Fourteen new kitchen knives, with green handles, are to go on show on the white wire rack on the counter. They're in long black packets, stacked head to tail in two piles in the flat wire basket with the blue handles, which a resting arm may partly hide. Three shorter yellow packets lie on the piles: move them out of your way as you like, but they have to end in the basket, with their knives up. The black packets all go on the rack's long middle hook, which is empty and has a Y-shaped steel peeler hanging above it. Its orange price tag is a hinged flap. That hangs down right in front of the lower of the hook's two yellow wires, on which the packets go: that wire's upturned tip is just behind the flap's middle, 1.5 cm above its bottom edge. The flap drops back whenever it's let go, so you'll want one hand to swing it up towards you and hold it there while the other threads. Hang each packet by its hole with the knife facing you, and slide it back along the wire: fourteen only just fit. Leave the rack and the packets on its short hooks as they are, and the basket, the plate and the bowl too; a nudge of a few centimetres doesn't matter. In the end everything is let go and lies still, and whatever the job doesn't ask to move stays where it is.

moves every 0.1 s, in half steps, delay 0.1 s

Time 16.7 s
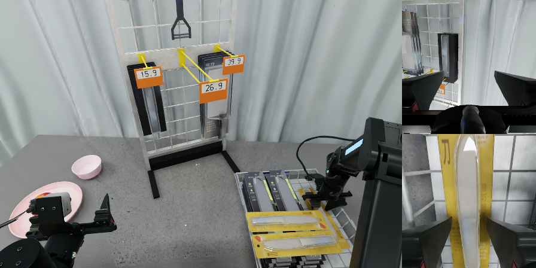C537 R607676359499600500400499494050 L432603324495510599400507494086

hold
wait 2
R500470500
R500442500
R500392500
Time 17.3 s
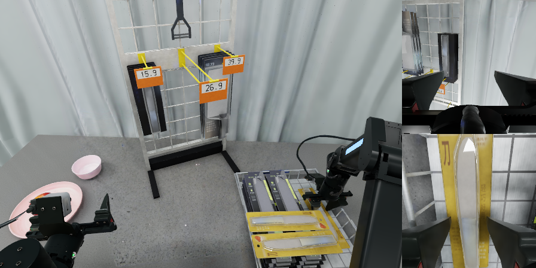C537 R607674359499600499400499494051 L432603324495510599400507494086

R500362502
R483354492500518500500
R462366478498536502500
R433414464498562504500
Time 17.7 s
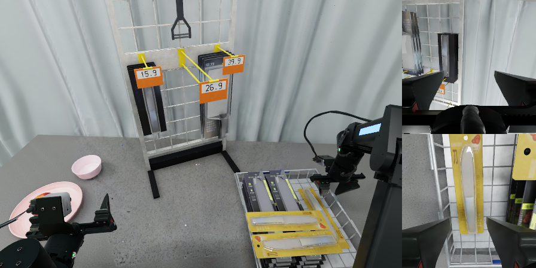C537 R606650359499600501400499500051 L432603324495510599400507494086

R419454458498578502500
R414486456498588502500
R415492460500592500500
R419492464502594498500
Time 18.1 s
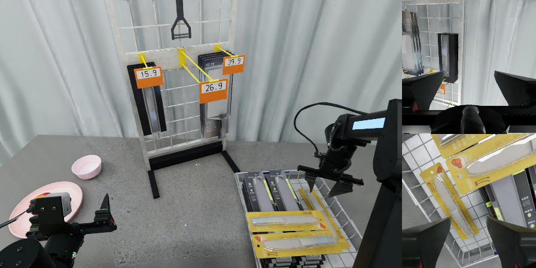C537 R590641351498600498410499543051 L432603324495510599400507494086

R421492465502594498500
R421494465502594498500
R421492463502594498500
R421498463502594498500
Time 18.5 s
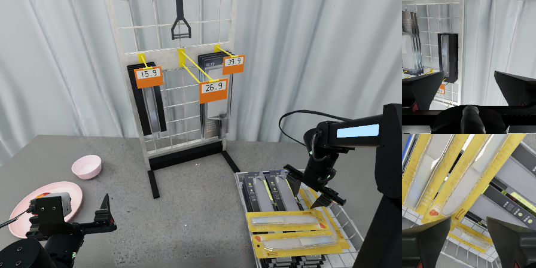C537 R574640343499600499446500584051 L432603324495510599400507494086

R421502463500594498500
R448532475500568496500
R475558488500542496500
R496544498502520496500
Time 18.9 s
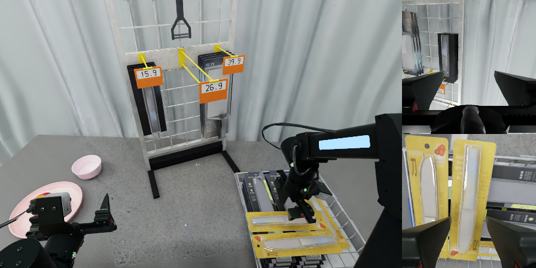C537 R561644336499600499489501599051 L432603324495510599400507494086

R502516502502510496500
R506498505502504496500
R506498501
R506498499
